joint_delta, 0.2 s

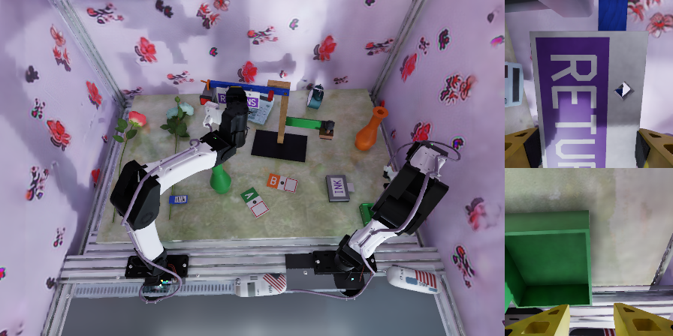R joints -41 93 64 -72 10 -42, 154 -484 80, -26 -1 -97, 2 -100 1, 28. L joints -44 103 79 12 -43 -96, 460 29 288, 99 0 -15, 15 -4 99, 61. Camera -188 -22 942, 51 1 -86, -2 -100 -2

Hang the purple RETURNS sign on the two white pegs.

R500500500500500500499 L503501500504507503489
